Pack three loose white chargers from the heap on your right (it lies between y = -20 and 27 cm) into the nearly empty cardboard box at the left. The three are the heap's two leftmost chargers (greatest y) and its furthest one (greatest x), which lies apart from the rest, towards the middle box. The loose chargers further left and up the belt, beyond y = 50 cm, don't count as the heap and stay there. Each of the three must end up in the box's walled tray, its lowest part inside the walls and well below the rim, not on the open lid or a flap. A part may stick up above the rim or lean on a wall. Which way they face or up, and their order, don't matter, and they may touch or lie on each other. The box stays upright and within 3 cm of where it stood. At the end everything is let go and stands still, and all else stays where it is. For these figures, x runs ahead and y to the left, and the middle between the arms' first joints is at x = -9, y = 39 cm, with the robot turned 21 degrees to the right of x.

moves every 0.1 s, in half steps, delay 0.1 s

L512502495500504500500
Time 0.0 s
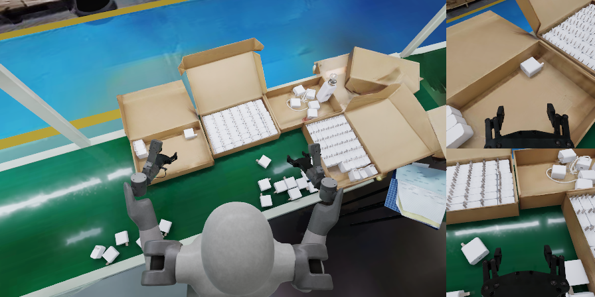C567 R591774356477558578596502527071e586764233 L437772358526557578595500469071e438766237

L521502491500510500500
L551506477502522500500
L570508468504532500500
L596514456502540498500
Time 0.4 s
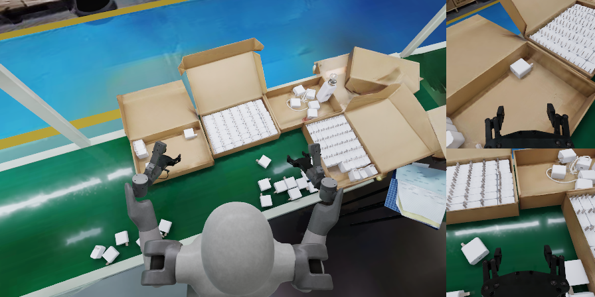C567 R591774356477558578596502527071e586764233 L445772356535555576591500458071e436766235

L609516450502546498500
L619516445500548498500
L619516445500548500500
L621514445500546502500
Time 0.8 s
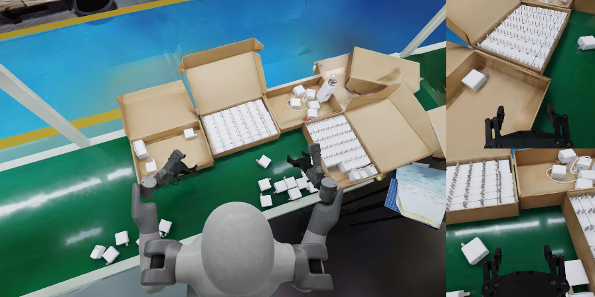C567 R591774356477558578596502527071e586764233 L467775346558554561572500431071e433764232

L623516443498544502500e465486510
L623514445496540504500e463488522
L621514445496538506500
L625512445496532508500
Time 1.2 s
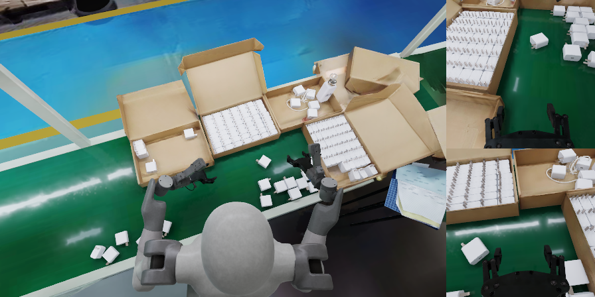C567 R591774356477558578596502527071e586764233 L493778334573556540548499412071e428762235

L625512445497530512500
L629508444497526512500e510504562
L627506446497524514500e520504571
L627508442495522518500
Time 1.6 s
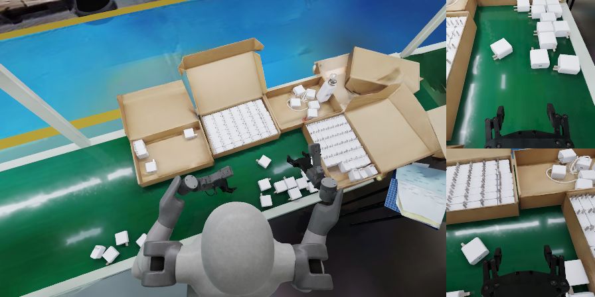C567 R591774356477558578596502527071e586764233 L518781323573564523531500405071e431763245

L627508444495518518500
L625510447497514520500
L621514449497512522500
L602518456497510518500
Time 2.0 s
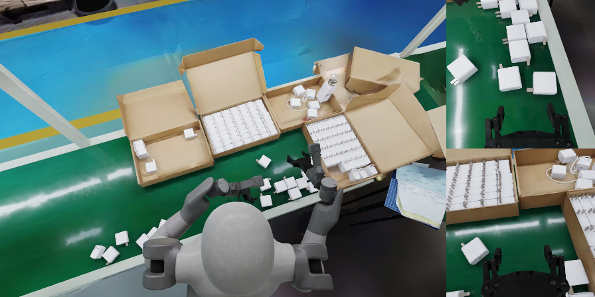C567 R591774356477558578596502527071e586764233 L542785312564575513521500402071e443765258

L584522463497508514500
L552524471494504508500
L529522480496504504500
L508516496
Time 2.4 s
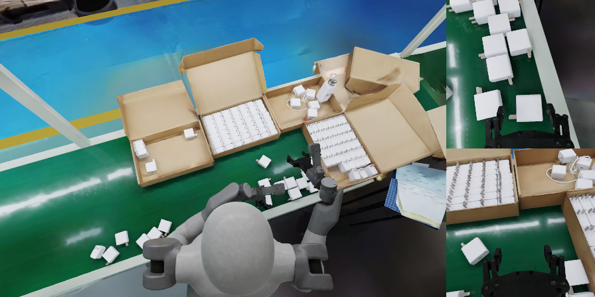C567 R591774356477558578596502527071e586764233 L557789306558581509516500401071e460766260

L504506496
L500502498
hold
L504516496
L510530491500502500500
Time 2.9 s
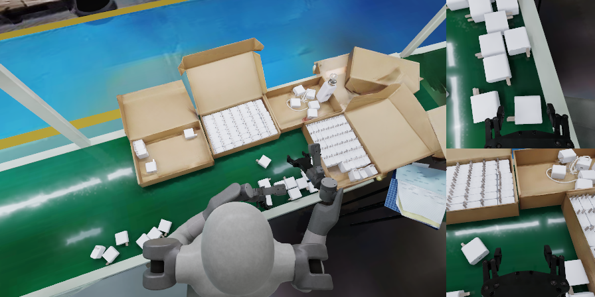C567 R591774356477558578596502527071e586764233 L557790306557582509515500401071e460766259

L508544492
L504548496e493504486
L500538496e490502497
L496528498
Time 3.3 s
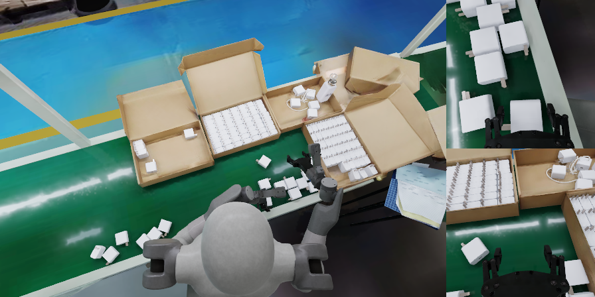C567 R591774356477558578596502527071e586764233 L559798305558581509515500401071e461767255

L498512498500502500460
L498506496498502500460
L498502500498500500460
L498502500498500500460
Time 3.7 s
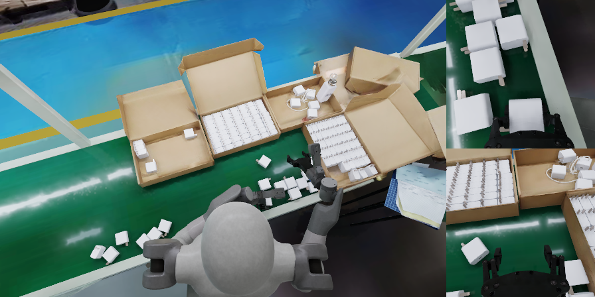C567 R591774356477558578596502527071e586764233 L559800305557581508514500401049e460767255

L498502500500500500460
L498502500500500500460
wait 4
L500488500
L500476500
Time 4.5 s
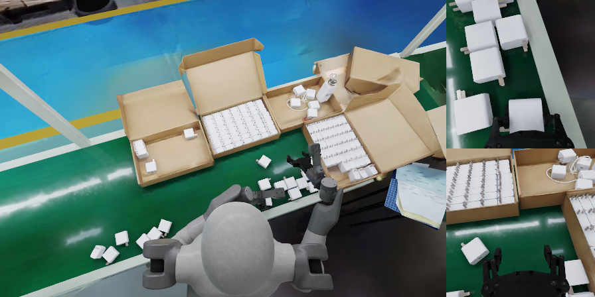C567 R591774356477558578596502527071e586764233 L558800304558581508514499401049e460767256

L490442507
L481416513
L444416535506496494490
L413428547505492490490
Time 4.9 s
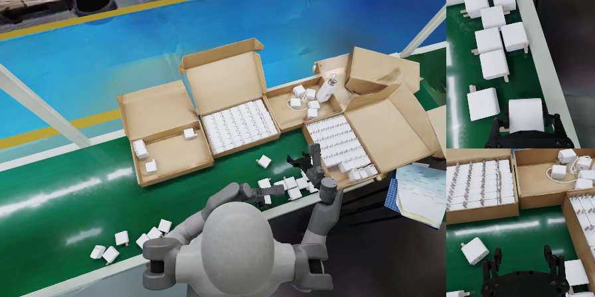C567 R591774356477558578596502527071e586764233 L554789306558581507514499401049e456766260

L385460559503486488490
L379476561505486484490
L373490558503484486490e411492455
L373492558503482488490e412482465
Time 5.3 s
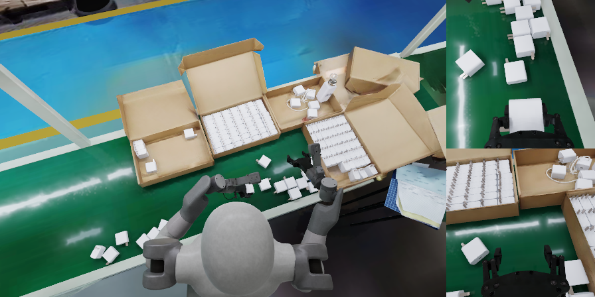C567 R591774356477558578596502527071e586764233 L535781316564576513521500402049e444766257

L369494562504482494490
L371494558502484494490
L373492558502484496490
L371496560500484500490e430464494
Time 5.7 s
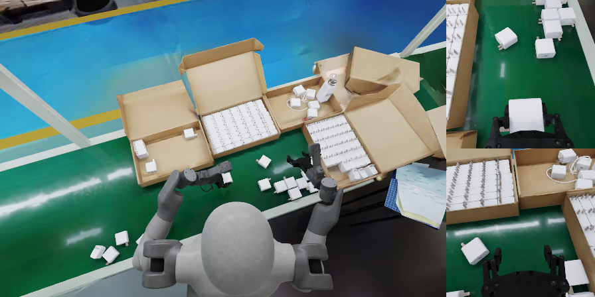C567 R591774356477558578596502527071e586764233 L505780329567570523533500406049e427761250

L373494558498484504490e422454509
L366494564500484508490
L373490562498486508490
L373492560495484510490e441446525
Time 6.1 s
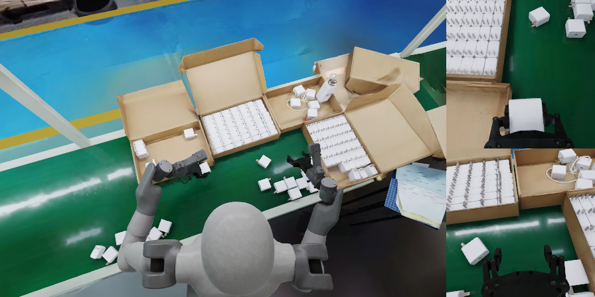C567 R591774356477558578596502527071e586764233 L479779341562573529543499410049e414754251

L373488562495484512490e438436532
L369492562495484516490
L379512557495488512490
L385530555495492510490
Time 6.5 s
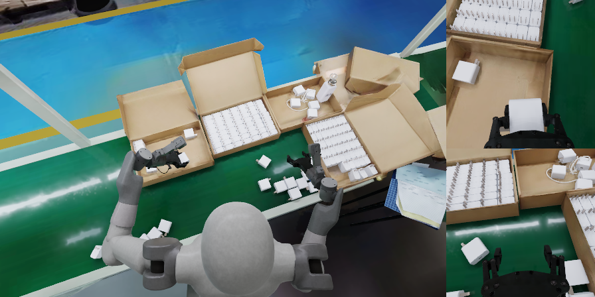C567 R591774356477558578596502527071e586764233 L453778353552579532553500415049e404743256

L416558539496494506490e481468523
L444574529e489480515
L469578510
L490564505
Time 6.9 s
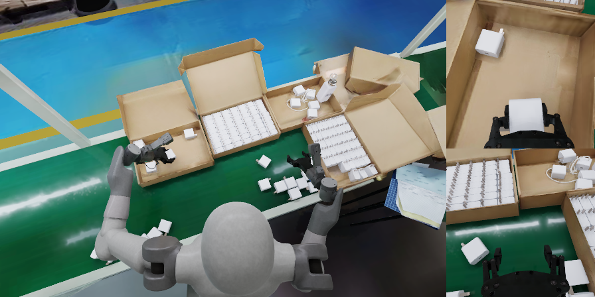C567 R591774356477558578596502527071e586764233 L436791360547582533556501417049e402739260

L504544502
L506532498e498496506
L506514500498500500523e494490504
L500504500498502500523
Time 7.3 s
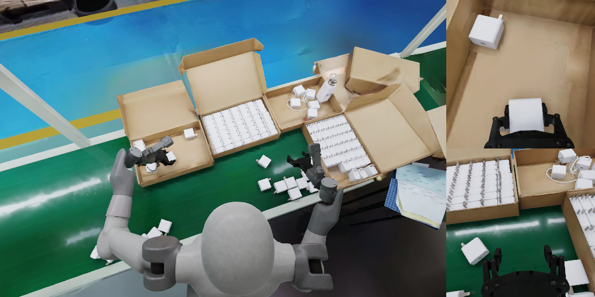C567 R591774356477558578596502527071e586764233 L436799361548582533557500418049e403740261

L502498502500502500520
L504500500500500500506
L506498500
L504500500
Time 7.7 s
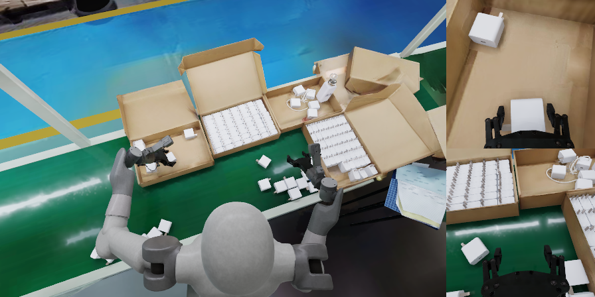C567 R591774356477558578596502527071e586764233 L435799361547582532556500417070e402739261

hold
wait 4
L502488500
L502478500
L504448500
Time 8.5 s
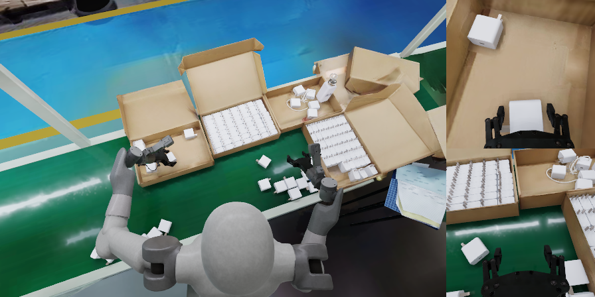C567 R591774356477558578596502527071e586764233 L436798360548582532556499417070e402739261

L508424500
L538414494506502498500e476468493
L565418484508504494500e479474487
L592452471508508492500
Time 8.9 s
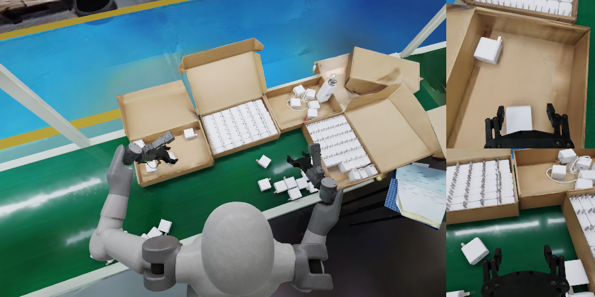C567 R591774356477558578596502527071e586764233 L442784359550580533556499417070e399736260

L612478465509508487500
L624498461507508486500
L626504461507508488500
L628506460505510488500
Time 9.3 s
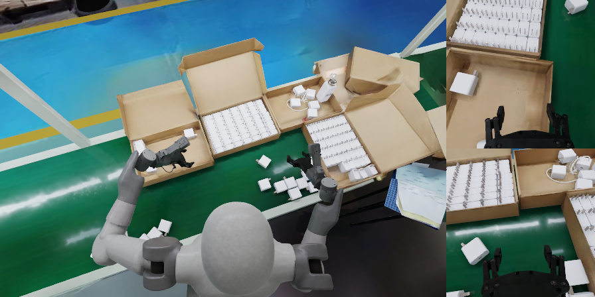C567 R591774356477558578596502527071e586764233 L465779353558573535552500414070e401740256

L628506458505510488500
L626508461504508492500
L626508459502508494500
L628506460502510496500
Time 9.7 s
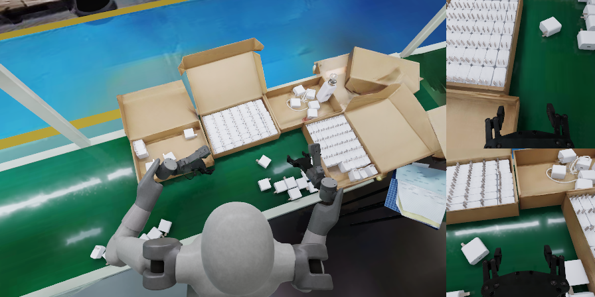C567 R591774356477558578596502527071e586764233 L490780345565568534547500412070e410749256

L628506458500510498500
L628502460500510502500
L628502462500510504500
L628502464498510504500
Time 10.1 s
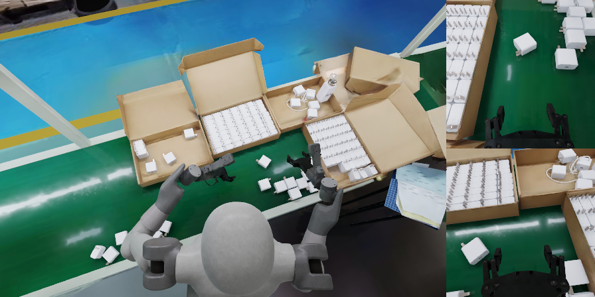C567 R591774356477558578596502527071e586764233 L516783337566568530542500409070e423757260

L628502462496510506500
L622506465497508510500
L618508467499508510500
L597514472498508508500
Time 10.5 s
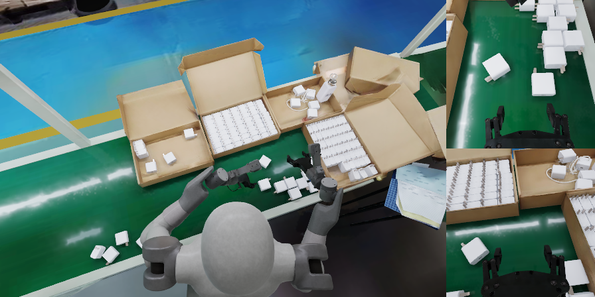C567 R591774356477558578596502527071e586764233 L541784330564573525536499407070e440761268

L577520477496506508500
L543522489498504506500
L522520495
L504512504
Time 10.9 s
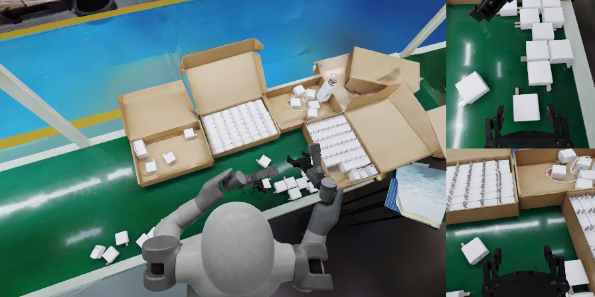C567 R591774356477558578596502527071e586764233 L555788325562576521532499405070e451761272

L500504502
hold
hold
L506516500
L514532499
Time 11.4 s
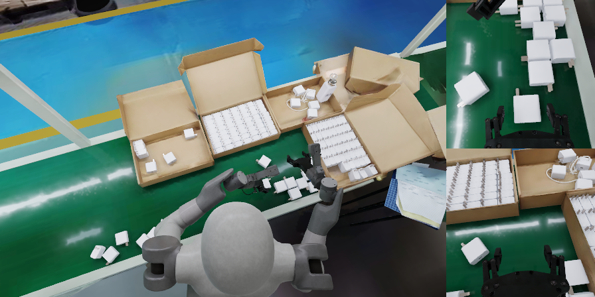C567 R591774356477558578596502527071e586764233 L555789326562576521533500405070e452762271

L512548495
L506554496
L500542496
L500526498
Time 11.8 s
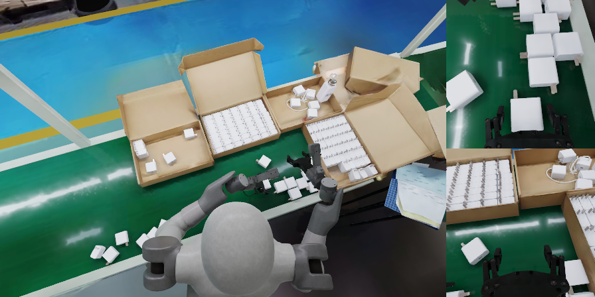C567 R591774356477558578596502527071e586764233 L557798326562576521532500405070e453763269

L498512500500498502460
L498506500500498502460
L502500498500500500460
L500500500500500500460
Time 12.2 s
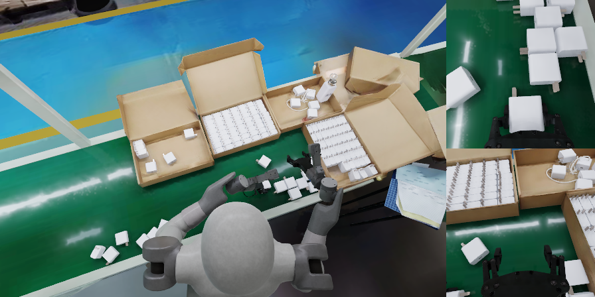C567 R591774356477558578596502527071e586764233 L557800325561576521533500406050e453763268

L500500500500500500460
L500500500500500500460
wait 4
L500488500
L500474500
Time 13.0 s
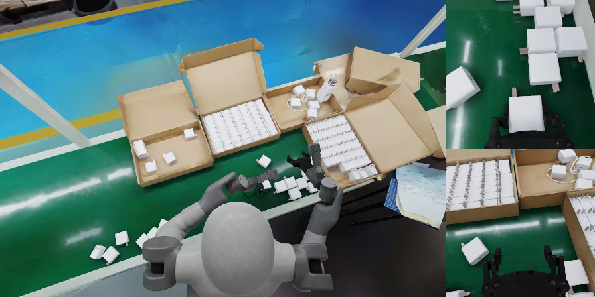C567 R591774356477558578596502527071e586764233 L557800325561576521533500406050e453763268

L496440504
L491414511
L459404526504498494490
L430408540505496490490
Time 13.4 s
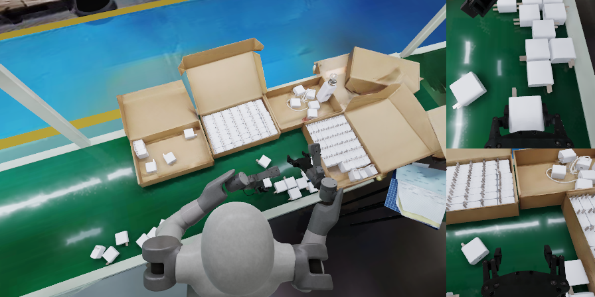C567 R591774356477558578596502527071e586764233 L555788325562576521533499405050e451761271

L395440556505490490490
L381464561505488490490e384468499
L371486562505488490490e379464485
L366494568510490491490
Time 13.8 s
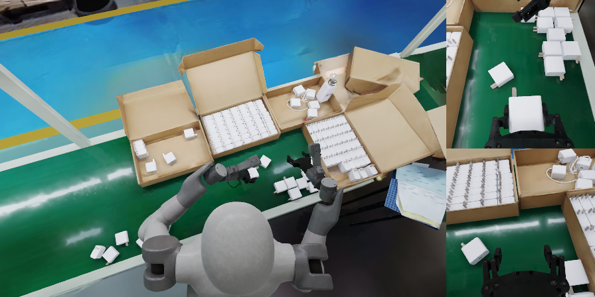C567 R591774356477558578596502527071e586764233 L536777335568569526537498407050e434757272

L369498562506490492490
L369504560502488496490
L369502560500488498490
L369500560500490500490
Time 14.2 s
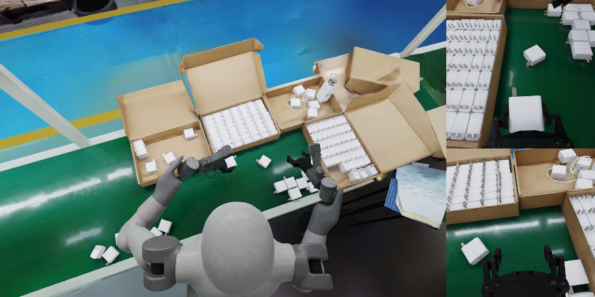C567 R591774356477558578596502527071e586764233 L510777347569564533543500410050e416750266

L367498562500490504490
L370496564498490506490
L370494564496490508490
L370492564497488510490
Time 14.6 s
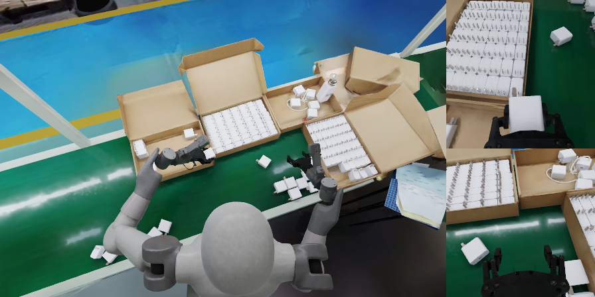C567 R591774356477558578596502527071e586764233 L487778357567566535547499412050e408743265

L370492566495488512490
L370494564493490514490
L377514561495492512490
L385534559497492510490e508482536
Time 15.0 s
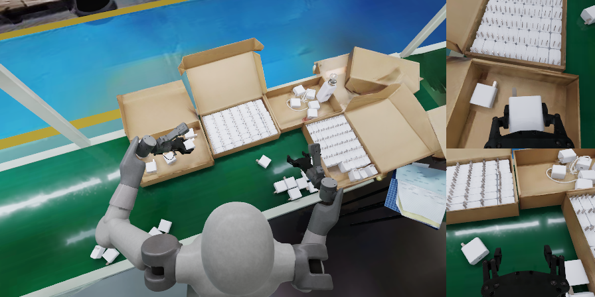C567 R591774356477558578596502527071e586764233 L458778371557574536554499416050e403735271

L416562541496494506490
L449574527
L475572512
L486558507
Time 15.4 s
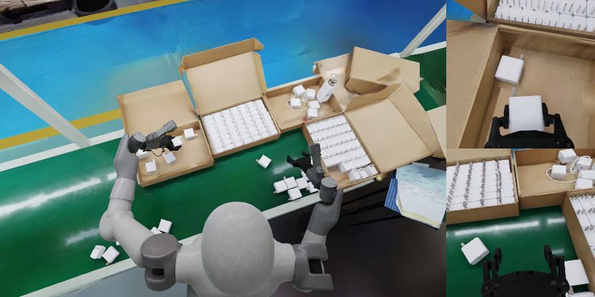C567 R591774356477558578596502527071e586764233 L443791378553576536556500417050e406734276

L496538504
L498526500
L498512500500500500521
L498504500500500500521
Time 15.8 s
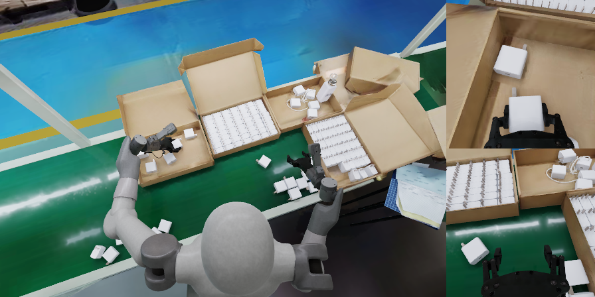C567 R591774356477558578596502527071e586764233 L442799379554576536556500417051e409736277

L500498502500500500519
L500498502500500500505
hold
hold
